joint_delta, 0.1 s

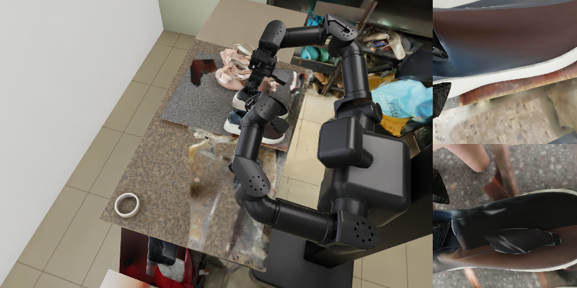R joints 41 -116 -45 -93 6 -60 74, 424 -386 96, 10 -14 -98, 14 98 -13, 21. L joints -104 4 -91 -92 -12 -14 -76, 411 -189 103, 31 -23 -93, 27 95 -14, 30. Camera 297 515 1101, 17 -49 -86, -94 -33 0

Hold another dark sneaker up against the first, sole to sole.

R500501500502500498500508 L499488499513501498497507
